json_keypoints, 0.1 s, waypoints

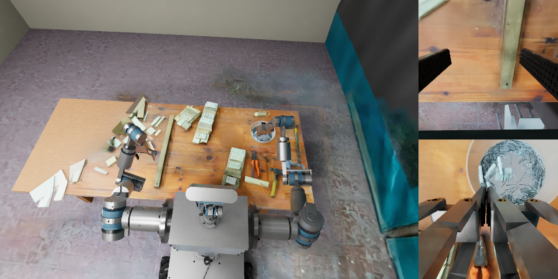R 669 -302 91, 35 6 -94, 3 -100 -5, 1. L 412 412 136, 1 0 -100, 1 -100 0, 93. Camera -159 -1 1385, 51 2 -86, 6 -100 1
{"right": {"points": [626.8, -308.9, 203.1, 668.3, -291.0, 91.4, 669.0, -312.2, 90.3]}, "left": {"points": [410.4, 411.9, 255.9, 412.7, 355.8, 135.8, 411.4, 468.4, 136.0]}}

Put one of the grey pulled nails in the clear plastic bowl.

{"right": {"points": [661.3, -357.1, 196.1, 709.8, -345.2, 86.5, 710.5, -365.2, 86.5]}, "left": {"points": [412.2, 412.9, 257.0, 414.7, 356.7, 137.0, 413.4, 469.4, 137.1]}}
